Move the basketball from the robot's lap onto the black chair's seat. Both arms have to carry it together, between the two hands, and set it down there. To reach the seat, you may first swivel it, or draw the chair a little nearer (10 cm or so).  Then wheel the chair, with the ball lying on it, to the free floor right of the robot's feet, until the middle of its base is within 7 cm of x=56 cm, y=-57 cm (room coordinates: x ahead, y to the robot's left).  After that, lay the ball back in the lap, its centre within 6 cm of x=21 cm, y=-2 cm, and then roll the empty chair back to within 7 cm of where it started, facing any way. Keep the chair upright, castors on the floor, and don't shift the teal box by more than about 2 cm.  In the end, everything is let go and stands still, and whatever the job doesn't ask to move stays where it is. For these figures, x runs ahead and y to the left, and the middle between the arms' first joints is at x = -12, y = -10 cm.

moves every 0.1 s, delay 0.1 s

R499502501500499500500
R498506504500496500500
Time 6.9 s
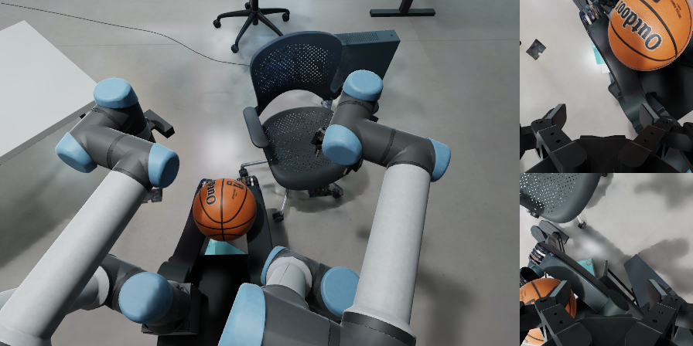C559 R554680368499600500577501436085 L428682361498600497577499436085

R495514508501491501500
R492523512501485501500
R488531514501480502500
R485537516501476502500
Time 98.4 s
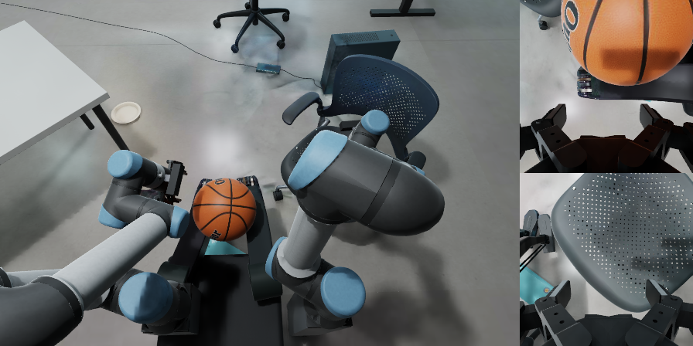C559 R596735411501597524600500497085 L437725373527592527483532407085

R631504493508545497500
R615504484508540497500
R596504479507533497500
R572503480505524498500
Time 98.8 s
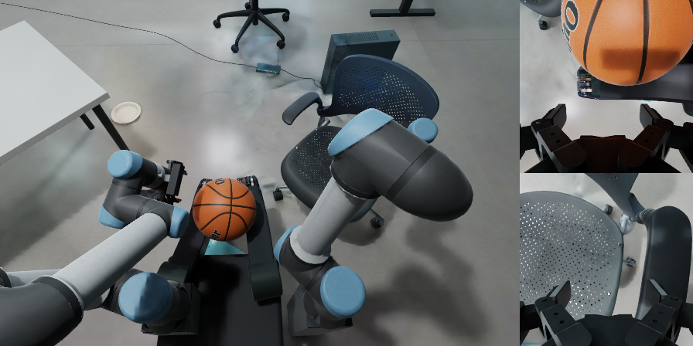C559 R640736408519594529585500447085 L437725373527592527483532407085

R543502486503515498500
R518501494501506499500
R504501499
R500502500
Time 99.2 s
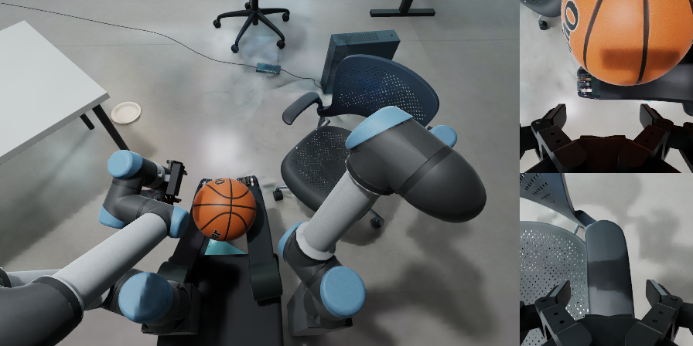C559 R651736405524593529577500437085 L437725373527592527483532407085

R500502500
R500502500
hold
hold
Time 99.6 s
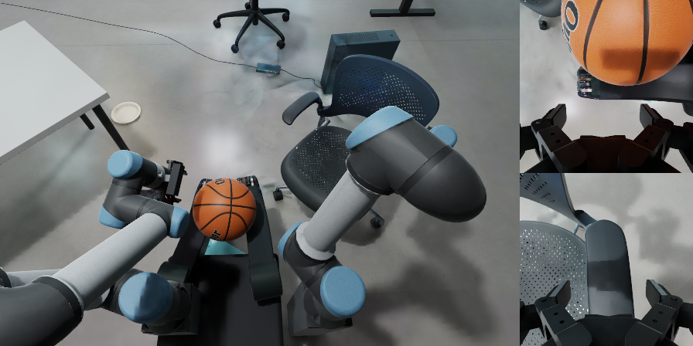C559 R651737405524593529577500437085 L437725373527592527483532407085

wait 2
L501499503499499500500
L506495513499497500500
L515489528499495499500
L524484544499492497500
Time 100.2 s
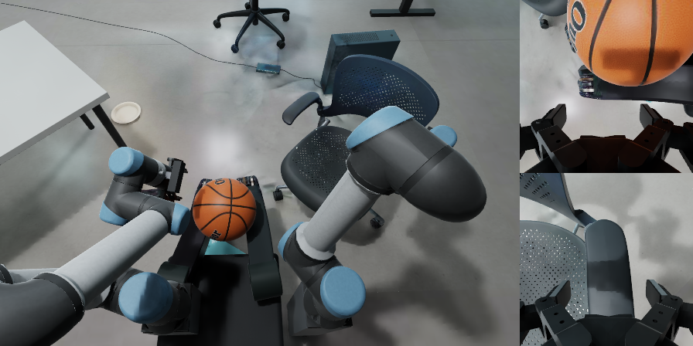C559 R651737405524593529577500437085 L439723377526592528486532406085

L533482557498489496500
L542481568497487495500
L552482577497485494500
L560486584497484493500
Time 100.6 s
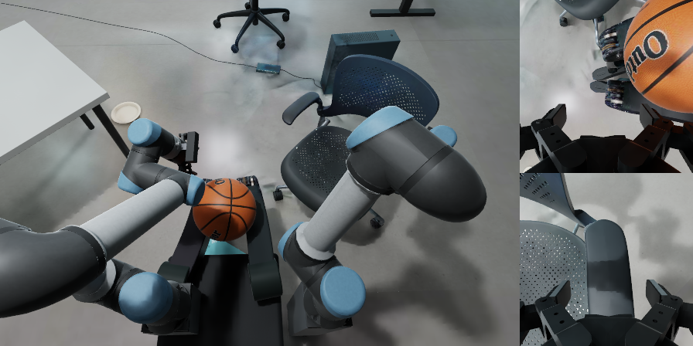C559 R651737405524593529577500437085 L453716402527591530504530405085

L568491588496482493500
L574498589496482492500
L580505588496481491500
L584513584496481491500
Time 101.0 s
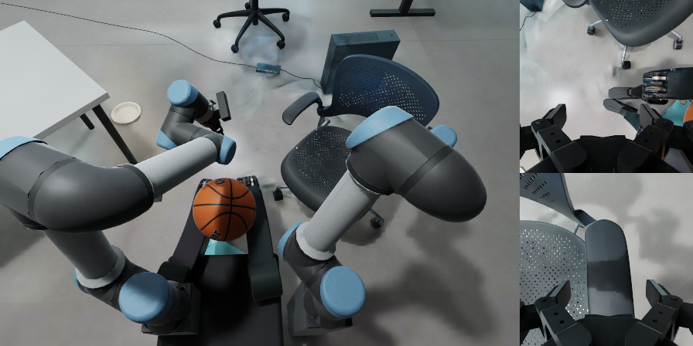C559 R651737405524593529577500437085 L478713435530589534529525408085

L587520579495481491500
L587527571495482490500
L585533562495483490500
L581537553495484491500
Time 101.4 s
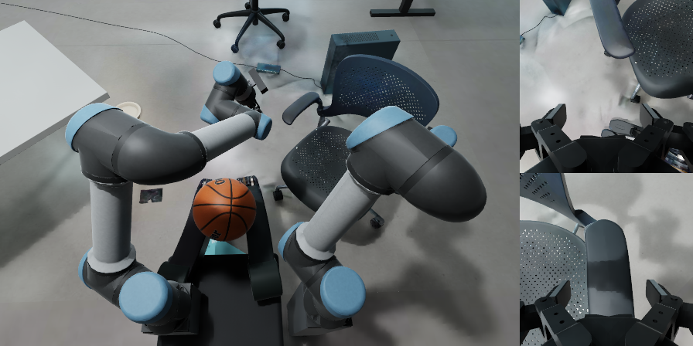C559 R651737405524593529577500437085 L508720464533587537553515417085

L575539544495485492500
L566539534495486492500
L557537525495488493500
L546533518496491494500
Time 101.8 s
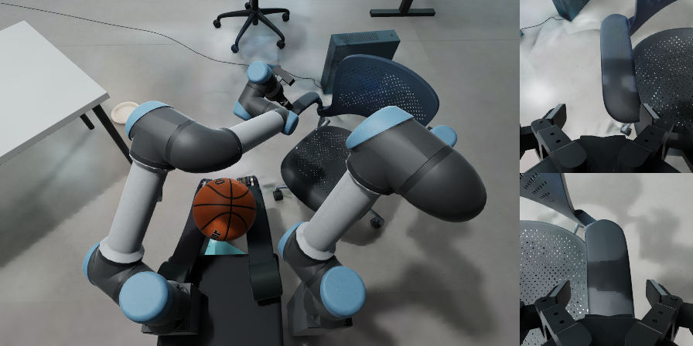C559 R651737405524593529577500437085 L533732480535585539569505427085

L535526512497494496500
L522518506498496498500
L511511501
L504507498
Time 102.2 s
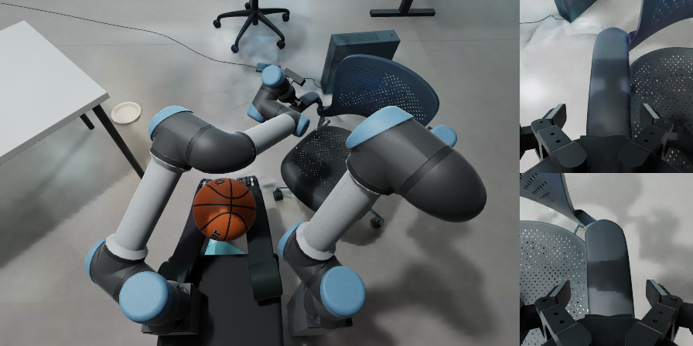C559 R651737405524593529577500437085 L542738484536584539573500432085

L501505497
L501505497
L502505497
L501503498
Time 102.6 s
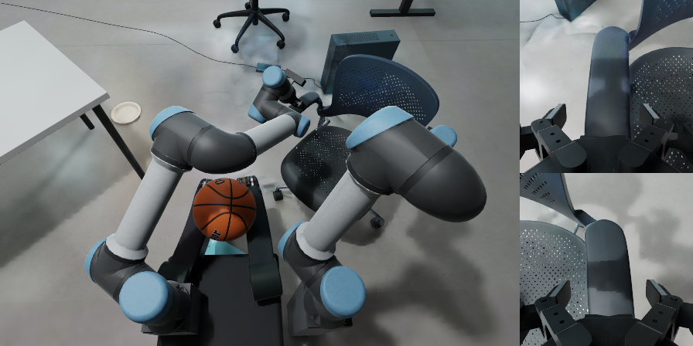C559 R651737405524593529577500437085 L542738483536585539573500432085

L501503499
hold
hold
hold
